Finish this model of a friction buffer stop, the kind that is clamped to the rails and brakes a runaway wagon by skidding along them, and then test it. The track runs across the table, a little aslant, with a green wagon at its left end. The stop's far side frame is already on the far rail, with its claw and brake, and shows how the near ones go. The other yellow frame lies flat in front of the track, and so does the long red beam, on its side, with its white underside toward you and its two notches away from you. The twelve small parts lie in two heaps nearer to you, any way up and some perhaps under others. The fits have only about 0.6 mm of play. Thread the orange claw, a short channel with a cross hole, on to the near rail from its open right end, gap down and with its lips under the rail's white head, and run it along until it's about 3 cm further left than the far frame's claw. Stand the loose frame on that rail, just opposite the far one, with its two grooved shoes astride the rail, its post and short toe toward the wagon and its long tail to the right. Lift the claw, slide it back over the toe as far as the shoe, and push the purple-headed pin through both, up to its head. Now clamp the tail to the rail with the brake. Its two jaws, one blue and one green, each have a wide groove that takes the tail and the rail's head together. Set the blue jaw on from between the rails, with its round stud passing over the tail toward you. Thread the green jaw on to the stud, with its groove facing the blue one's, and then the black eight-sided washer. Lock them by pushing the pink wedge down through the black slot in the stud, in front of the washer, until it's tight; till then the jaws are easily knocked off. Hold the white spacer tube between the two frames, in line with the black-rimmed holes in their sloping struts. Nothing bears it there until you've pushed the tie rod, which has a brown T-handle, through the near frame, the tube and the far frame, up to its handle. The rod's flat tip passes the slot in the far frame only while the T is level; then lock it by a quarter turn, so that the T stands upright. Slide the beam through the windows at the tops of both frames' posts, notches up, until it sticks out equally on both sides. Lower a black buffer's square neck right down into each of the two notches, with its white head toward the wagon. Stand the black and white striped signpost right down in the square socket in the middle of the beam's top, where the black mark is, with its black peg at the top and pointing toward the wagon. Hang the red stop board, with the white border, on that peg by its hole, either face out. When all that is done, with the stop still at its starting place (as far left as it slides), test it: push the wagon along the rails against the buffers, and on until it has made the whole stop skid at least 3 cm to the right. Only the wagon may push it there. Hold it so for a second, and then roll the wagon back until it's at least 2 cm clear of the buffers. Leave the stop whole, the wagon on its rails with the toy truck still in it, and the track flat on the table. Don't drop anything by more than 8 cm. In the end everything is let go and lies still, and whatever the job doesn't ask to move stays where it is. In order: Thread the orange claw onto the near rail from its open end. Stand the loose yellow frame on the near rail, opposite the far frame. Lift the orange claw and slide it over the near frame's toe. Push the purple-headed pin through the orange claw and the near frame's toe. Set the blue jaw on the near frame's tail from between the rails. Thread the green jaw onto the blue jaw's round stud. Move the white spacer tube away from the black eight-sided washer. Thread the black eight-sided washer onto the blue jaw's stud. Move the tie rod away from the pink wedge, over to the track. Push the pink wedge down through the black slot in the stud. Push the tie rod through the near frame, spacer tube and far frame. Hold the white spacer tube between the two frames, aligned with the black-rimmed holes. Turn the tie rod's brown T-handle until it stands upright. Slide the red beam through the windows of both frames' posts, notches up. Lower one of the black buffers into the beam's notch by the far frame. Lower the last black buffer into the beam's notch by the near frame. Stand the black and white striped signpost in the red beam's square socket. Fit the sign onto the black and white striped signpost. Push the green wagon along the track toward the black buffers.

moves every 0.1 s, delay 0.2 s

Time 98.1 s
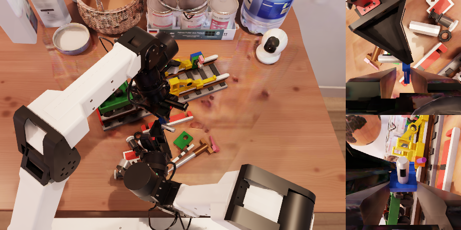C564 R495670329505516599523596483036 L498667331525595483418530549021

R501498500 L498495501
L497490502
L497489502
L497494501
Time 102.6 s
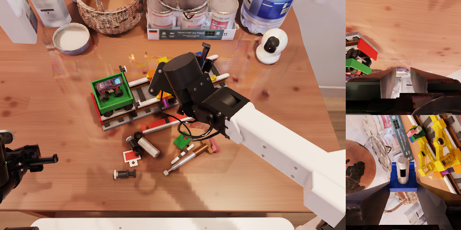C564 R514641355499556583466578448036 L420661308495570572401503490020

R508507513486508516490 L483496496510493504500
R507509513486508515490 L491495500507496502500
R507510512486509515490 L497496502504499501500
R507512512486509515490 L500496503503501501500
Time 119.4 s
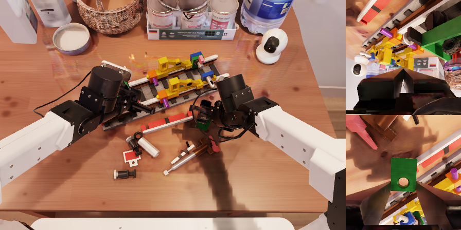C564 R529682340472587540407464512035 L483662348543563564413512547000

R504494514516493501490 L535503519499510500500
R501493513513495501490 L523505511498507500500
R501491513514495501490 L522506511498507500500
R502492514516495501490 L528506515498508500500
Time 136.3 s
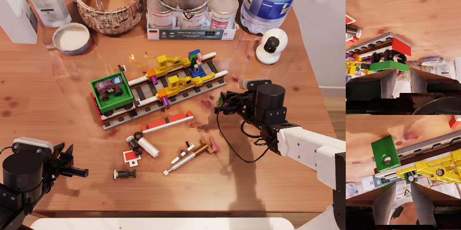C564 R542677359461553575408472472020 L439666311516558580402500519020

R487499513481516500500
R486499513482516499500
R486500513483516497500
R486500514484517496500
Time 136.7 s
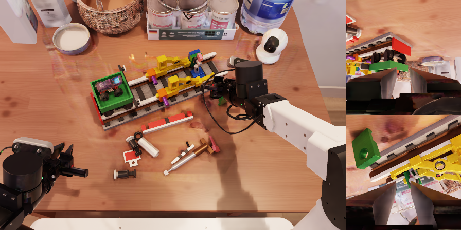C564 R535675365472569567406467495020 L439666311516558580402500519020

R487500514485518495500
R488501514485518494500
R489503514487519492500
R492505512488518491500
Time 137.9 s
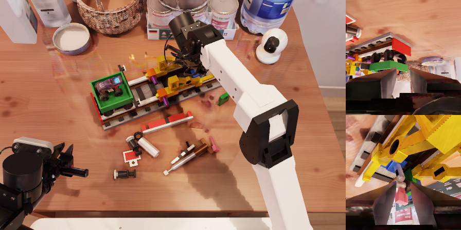C564 R521677380512589544412489545020 L439666311516558580402500519020

R506507503500502498500
R507507505
R506505504
R505504502
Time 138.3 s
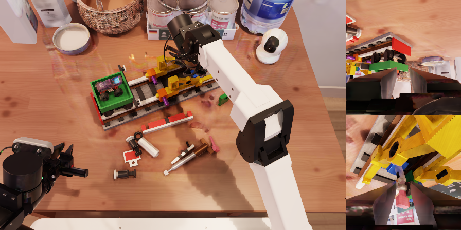C564 R522678381514589543412491547020 L439666311516558580402500519020

R503502501
R503502500
R504502500
R504501500
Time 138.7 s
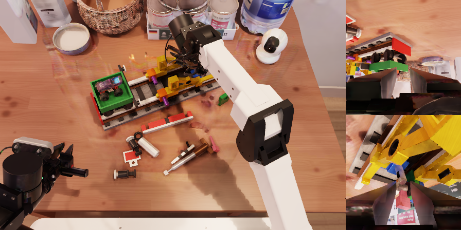C564 R522679382514589544413490548020 L439666311516558580402500519020

R503500500
R503500500
hold
hold
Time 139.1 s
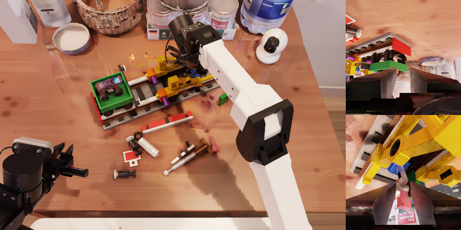C564 R523679382515589543413491548020 L439666311516558580402500519020

hold
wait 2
R499505502
R498510504
R499511505
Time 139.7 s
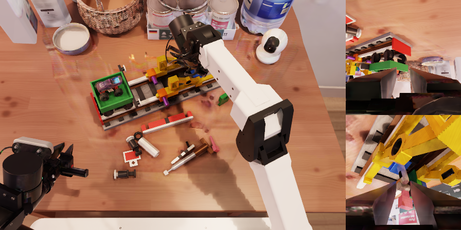C564 R523679382516589543413492548020 L439666311516558580402500519020

R500509506
R501508506
R501509505
R500508505
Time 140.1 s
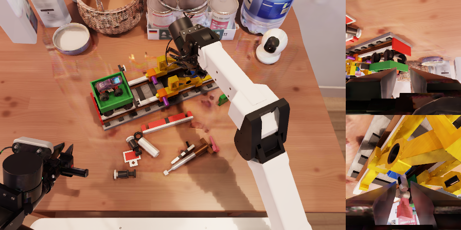C564 R523683383516589543413492549020 L439666311516558580402500519020

R500509505
R500506503500500501480
R499501502500500501480
R498500502500499501484
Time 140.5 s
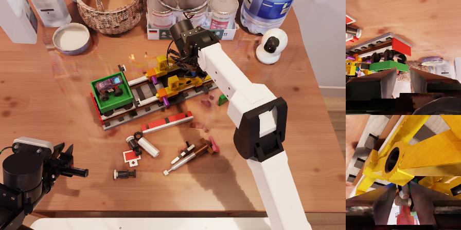C564 R524686385517589543413493549018 L439666311516558580402500519020

R498500502500499501485
R498500502501499502485
R496498500501499503490
R493496499501499505490
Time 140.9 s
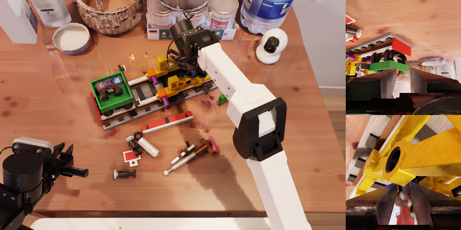C564 R524687385517589542413493549016 L439666311516558580402500519020

R492495497501499506490
R490494496501499507490
R488493495501499508490
R486492494501499509490
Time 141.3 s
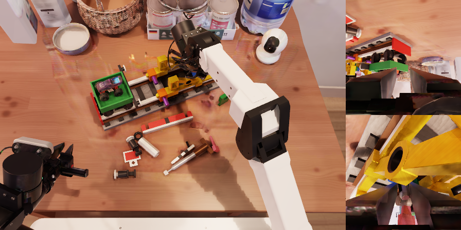C564 R524686385515589544413491549016 L439666311516558580402500519020

R484492494501499510490
R481492494501498510490
R481494495501498509490
R481495495500497508490
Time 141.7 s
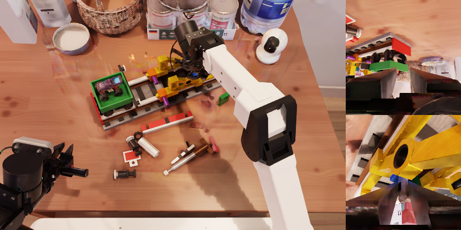C564 R525685384513588545414487550014 L439666311516558580402500519020

R481495495499497508490
R480495495499497508490
R480495495499497508490
R481495495499497508490
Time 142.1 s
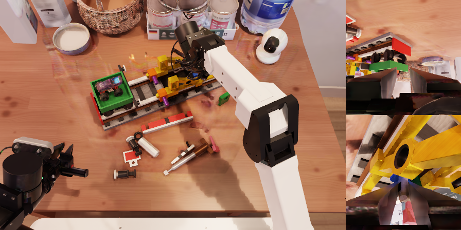C564 R525685384513588546415486550014 L439666311516558580402500519020

R481495495499496507490
R482496496499496507490
R483498496499496506490
R483498496499496506490
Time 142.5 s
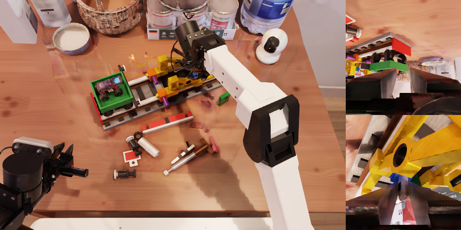C564 R525684383512588546415485551014 L439666311516558580402500519020

R484499496499497505490
hold
R522501507502504493490
R523501508502505493490
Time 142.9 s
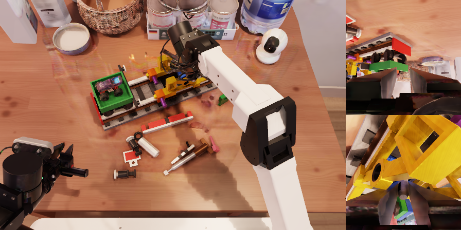C564 R514683381498590545414476545014 L439666311516558580402500519020

R515501505502503494490
R505501501501501497490
R502501500
hold
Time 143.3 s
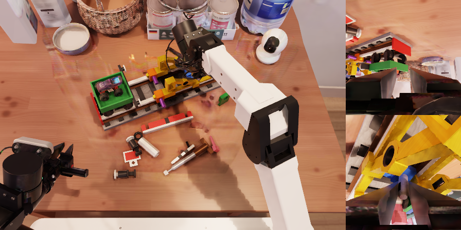C564 R519683382504589546415479548013 L439666311516558580402500519020

hold
hold
hold
hold
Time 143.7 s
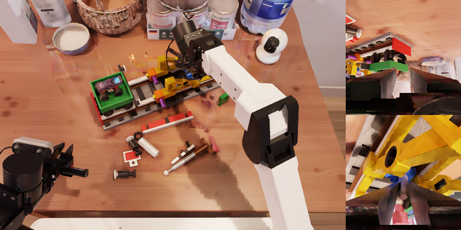C564 R520684382505589546415480548013 L439666311516558580402500519020

R500498499503503506490
R499496499505507511490
R497493500506507512490
R496490501506504511490
R494486501506500508490
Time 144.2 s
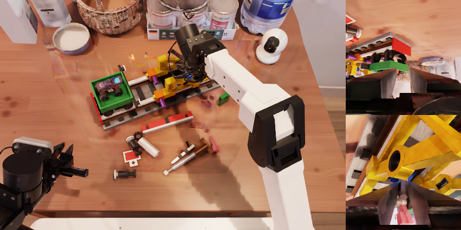C564 R520684381502587549418473551014 L439666311516558580402500519020

R493483500506497505490
R494482500507496503490
R494483499507495503490
R495482500506495502490
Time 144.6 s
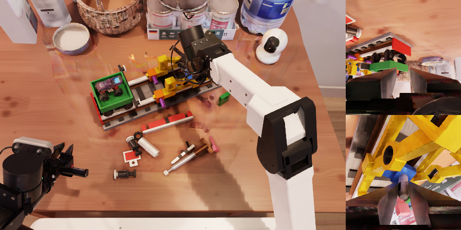C564 R519679381496583556421464549014 L439666311516558580402500519020

R495481501505495502490
R498477500501496501490
R500474500498496500490
R502471499496497499490
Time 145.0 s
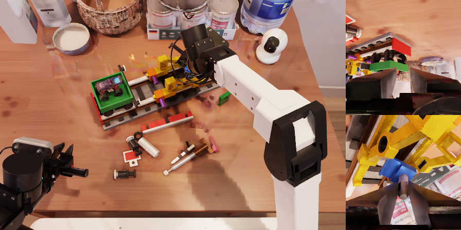C564 R518673381493579560419460543013 L439666311516558580402500519020

R504472498495497498490
R503481496494497498490
R503488495494497498490
R501496497495498499490
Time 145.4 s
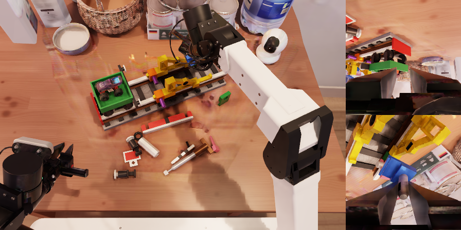C564 R518661382492581559417462541013 L439666311516558580402500519020

R500501498497499500490
R500503499
R500502499
hold
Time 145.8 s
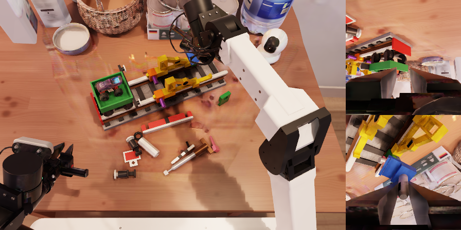C564 R519658381493583555416466541013 L439666311516558580402500519020

hold
hold
hold
hold
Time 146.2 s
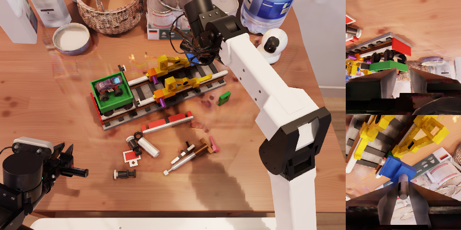C564 R519659380492584554416466541014 L439666311516558580402500519020

hold
R504499494498501499490 L491498498499495500500
R510498487496502497490 L482497496500491500500
R517505477493503496490 L473495494500488500500
R521512472492504495490 L469495493499487500500
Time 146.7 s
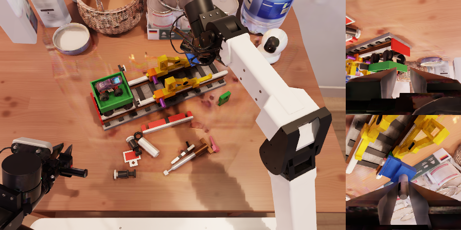C564 R519659379492584553415466541014 L438666311514558580401500517020

R521515473492504495490 L472495493499489500500
R521515474493504496490 L475495493499491500500
R522516473493505496490 L475495494500491500500
R522517474494505496490 L475495494500491500500
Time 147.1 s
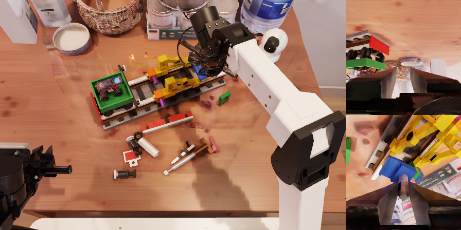C564 R526663369498590544415475547014 L426664309500558582400500500020

R514510484497503497490 L485496496500495501500
R514510484497503497490 L489497497500496501500
R517514479495504497490 L487496496500495500500
R521518474493504496490 L483495496500493500500
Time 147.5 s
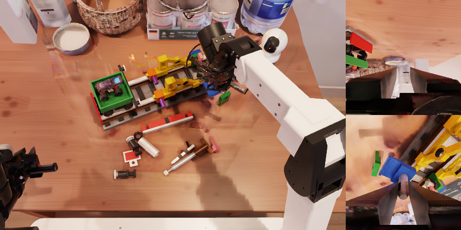C564 R532668360503593537416482551014 L418663308491558581401500488020

R515511483496503497490 L490497497500496500500
R514512484496503497490 L494498498500498500500
R517516480495504496490 L494498498500497500500
R520521475494504495490 L493497498500496500500
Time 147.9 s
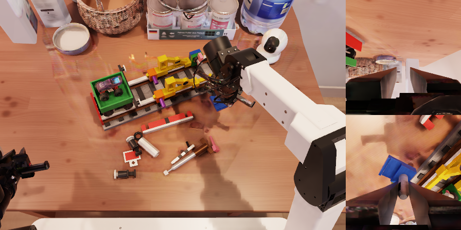C564 R538674352506595531417488554014 L413662306485558580402500481020

R514512484496503496490 L496497499
R510511489497503497490 L498498500
R510513489497503497490
R511515488496503496490
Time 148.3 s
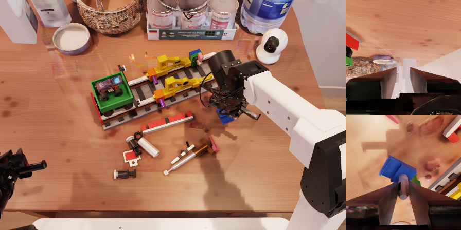C564 R542680345510596524418494557014 L411661306483558580402501478020

R509511491497502496490
R507510494498502497490
R505510496
R505510497
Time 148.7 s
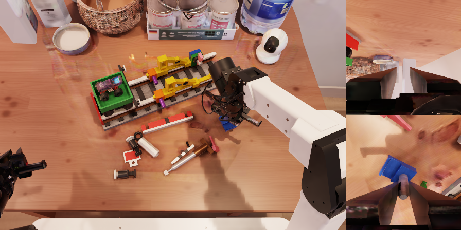C564 R545685341513597521419498558014 L411661306482558580402501478020

R504509497
R504509497
R504509498
R504509498
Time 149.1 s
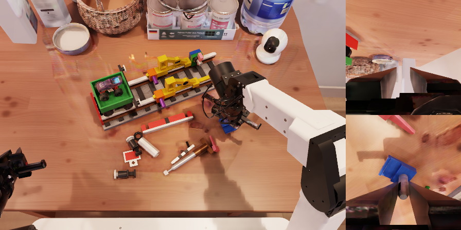C564 R545688341513597520419499559014 L411661306482558580403501478020

R503506498
R503503497
R504502497
R504502497
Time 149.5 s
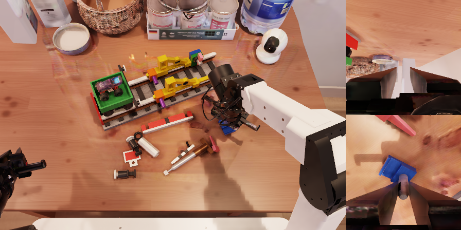C564 R545690341513597520419498559014 L411661306482558580403501478020

R503501497
R503501497
R503501497
R502501498
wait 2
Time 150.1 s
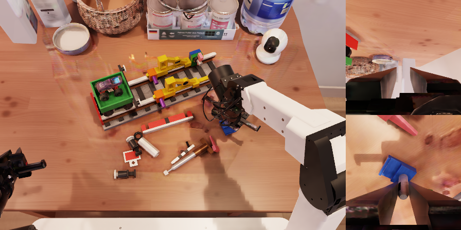C564 R546690340514597520420500560014 L411661306482558580403501478020

hold
hold
R500500500500500500514
R500500500500500500509
R500500500500500500506
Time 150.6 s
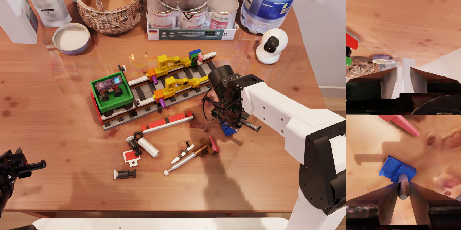C564 R546690340515597520420500560014 L411661306482558580403501478020

hold
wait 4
R498493499
R496486498
R496481496
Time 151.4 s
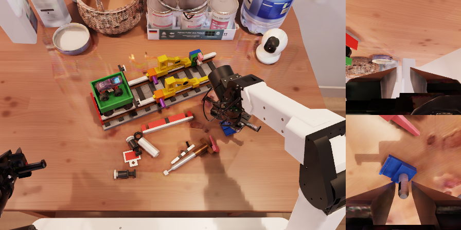C564 R546690340515597520420501560022 L411661306482558580403501478020

R497480495
R498479495498496499500
R499477496496493499500
R500481497493488498500
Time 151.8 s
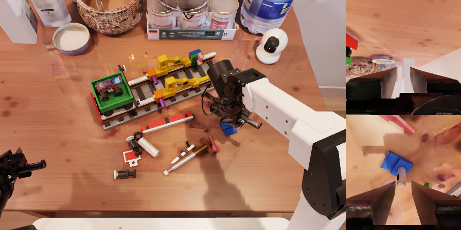C564 R545683340515597520419500559022 L411661306482558580403501478020

R500487498490484497500
R500494499488481497527
R500498499487481498527
R501501499488481499515
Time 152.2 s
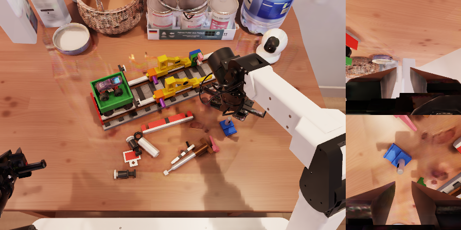C564 R544676340515598515412506547028 L411661306482558580403501478020

R501502500488481499500
R500503501488480500500
R500505502488480501500
R500506501488481501500
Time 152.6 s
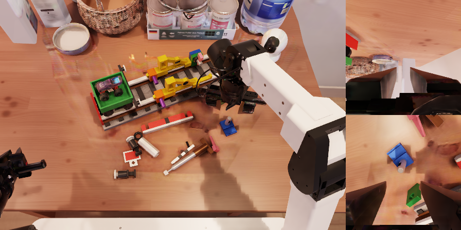C564 R544676342514599504404513524049 L411661306482558580403501478020

R500507501488481502500
R500508501488481503500
R501509501488481503500
R501511500488481504500
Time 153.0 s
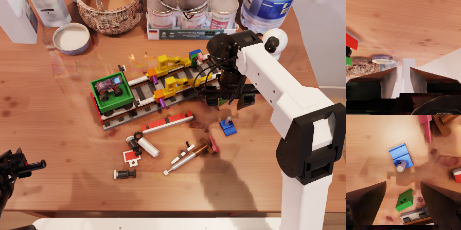C564 R544678344513599493401513499049 L411661306482558580403501478020

R500512498488481505500
R500514497490484505500
R500514496492487504500
R500512497493491504500
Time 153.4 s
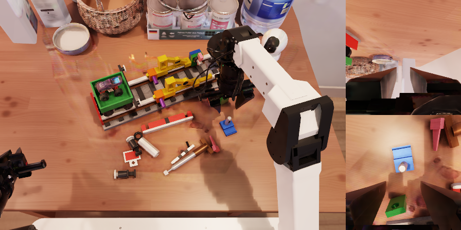C564 R545682345511598483403507476049 L411661306482558580403501478020

R500510497494493503500
R500506497496495502500
R499505497498497502500
R499507497
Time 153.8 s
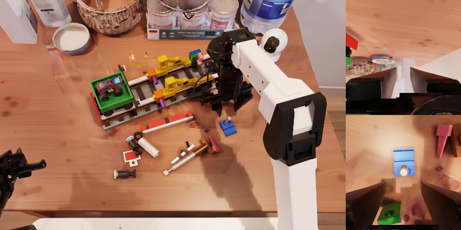C564 R545686345511597478406502465049 L411661306482558580403501478020

R499508497
R499507498
R499503498
hold
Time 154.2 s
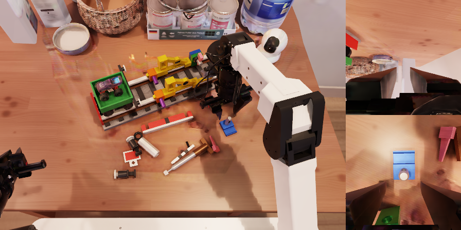C564 R545688344511597477407502464049 L411661306482558580403501478020

hold
hold
hold
hold
